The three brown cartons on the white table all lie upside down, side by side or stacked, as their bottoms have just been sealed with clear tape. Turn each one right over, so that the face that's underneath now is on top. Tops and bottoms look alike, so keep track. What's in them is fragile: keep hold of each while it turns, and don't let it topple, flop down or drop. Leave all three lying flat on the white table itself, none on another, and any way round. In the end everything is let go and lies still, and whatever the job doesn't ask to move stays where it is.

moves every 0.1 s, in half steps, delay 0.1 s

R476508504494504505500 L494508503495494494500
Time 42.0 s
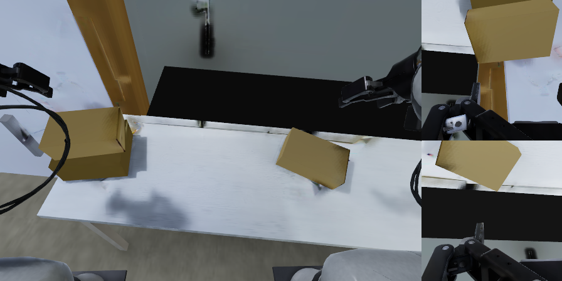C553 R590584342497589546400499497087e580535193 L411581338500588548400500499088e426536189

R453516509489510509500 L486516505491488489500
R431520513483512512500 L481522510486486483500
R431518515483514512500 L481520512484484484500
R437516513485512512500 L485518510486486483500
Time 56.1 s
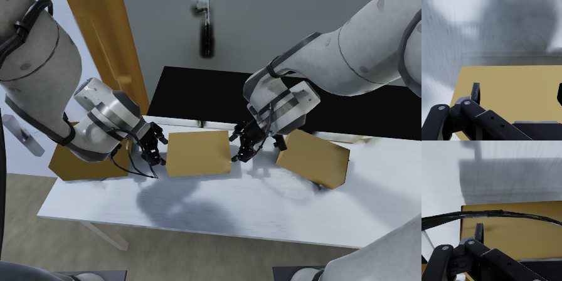C553 R526666363443582497505500400087e573521295 L471666358549587501496501600088e434519287

R473508491 L525506507
R475508491 L523504508
R475504491 L523502510
R477506488 L523504508
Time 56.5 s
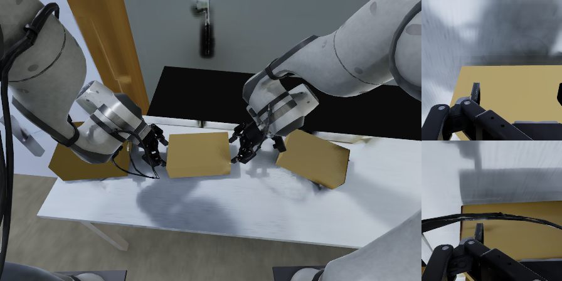C553 R526669363443582497505499400087e573522297 L471669358550587501495502600088e435520289

R477508490 L521506508
R479508490 L519504508
R479508490 L519504506
R479506490 L519502506
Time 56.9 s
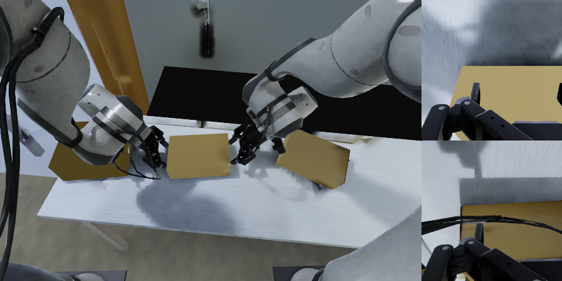C553 R526671363442582497505500400087e573523298 L471671358550587501495502600088e435521290

R479502490 L519500506
R479500490 L519500506
R479500490 L519498506
R479500490 L519498506
R481500490 L519498506
R481500490 L519498506
R481500490 L519498506
R479500490 L519498506
R479500490 L519498506
R481500490 L519498506
R481500490 L519498506
R481500490 L519498506
R489500491498498502500 L509498507500498500500
R499498492500500500500 L499496506
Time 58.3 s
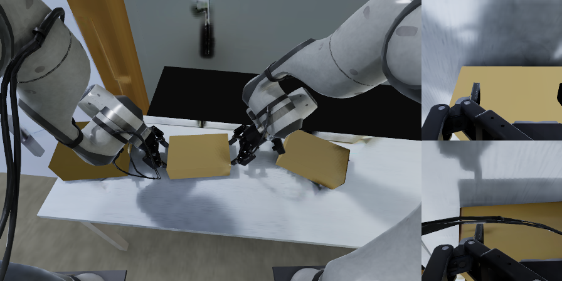C553 R526671363442582496505499400087e573523298 L471671358550586501495502600088e435521290

R513490493 L484488506
R528482495 L472480503
R530464497 L458464498
R520452496 L453456495
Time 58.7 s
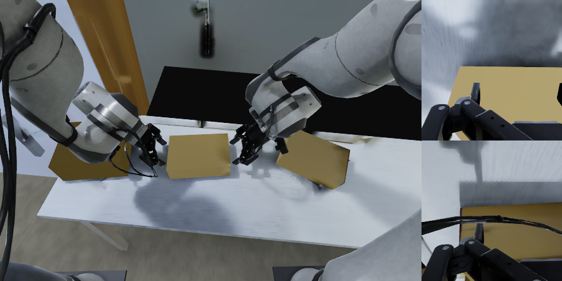C553 R530668363442582497505500400087e574521295 L466668360550586502494501600088e433519287

R500440496 L438440498
R490436497 L423432498500500502500
R480450498498498500500 L421440496
R472468497 L435454495
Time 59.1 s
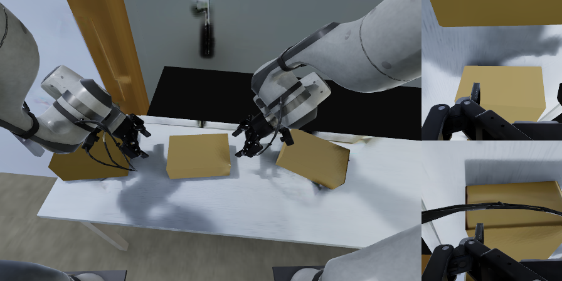C553 R528655363442582497506500400087e574517287 L452654360550587503493500600088e428515278

R468478499498498500500 L443466496498500502500
R480486500 L466480498
R474488501 L462478498
R458490500500498502500 L449480497500500502500
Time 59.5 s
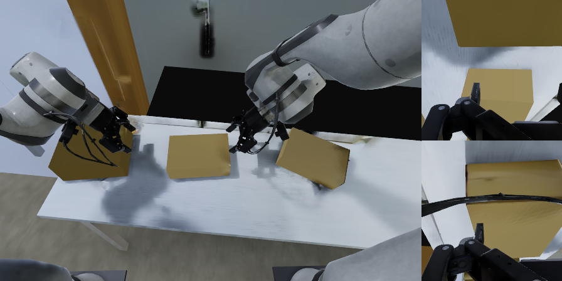C553 R522652364442582496507499400087e573516285 L443650360549587503493501600088e425513272

R438486504 L427472497500498502500
R434492507 L427472495
R434498507 L434482499498500502500
R428500507500498500500 L432488499
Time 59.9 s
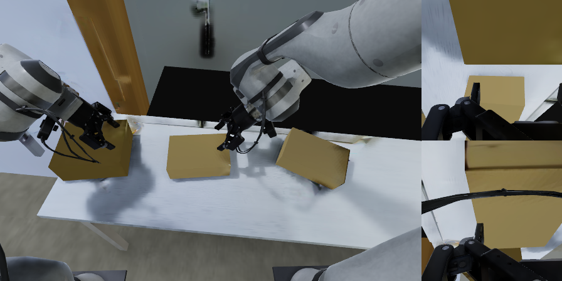C553 R509650364442581495508500400087e570517286 L428645360548587504491501600088e423512269

R428500507 L434490499500500502500
R430502505 L436494499
R432502505 L438496498
R460502504 L462500500
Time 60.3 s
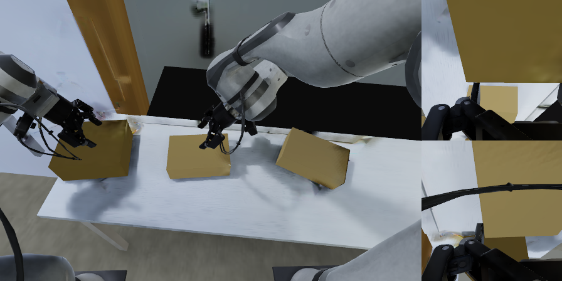C553 R494650366442581495509500400087e566519289 L415643360548588504491500600088e420512270

R460502504500498502500 L462502500498500502500
R450502503 L454504501
R424502504 L434502499
R454504503 L460500498
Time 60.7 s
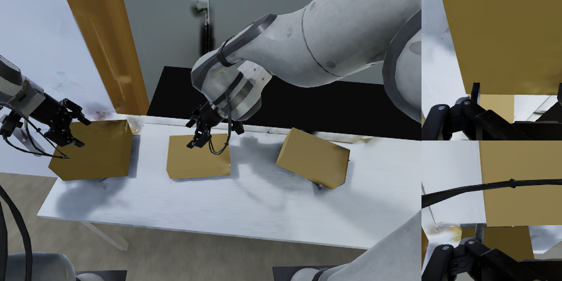C553 R482650366441580494510500400087e563522292 L405643360547588504490501599088e418513272

R462502504 L466502500500500502500
R452500505 L456506501
R424500504 L434508499
R454504501 L460506498
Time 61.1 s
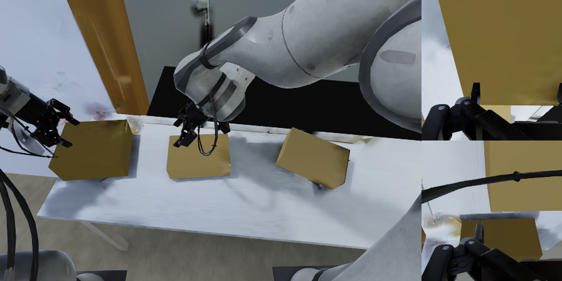C553 R471650367441580494510500400087e559524295 L395644360546589505489500599088e416514274

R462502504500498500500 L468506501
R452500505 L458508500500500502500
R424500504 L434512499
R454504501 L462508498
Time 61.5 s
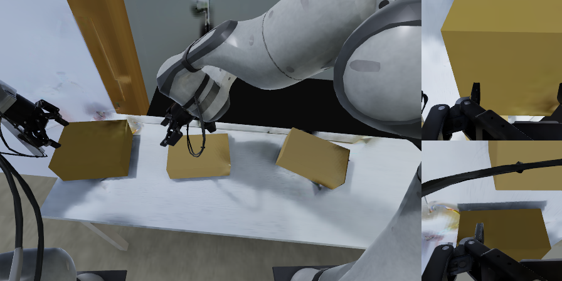C553 R460651367441580493511500401087e555528298 L386645360545589505489500599088e413516278

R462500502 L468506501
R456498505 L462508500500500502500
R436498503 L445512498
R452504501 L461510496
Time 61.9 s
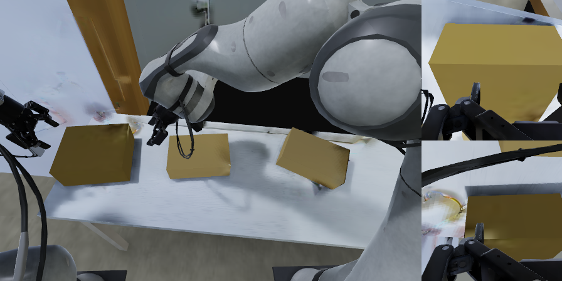C553 R449650367440580493511500401087e551531300 L378647359545589506488500599088e411518281

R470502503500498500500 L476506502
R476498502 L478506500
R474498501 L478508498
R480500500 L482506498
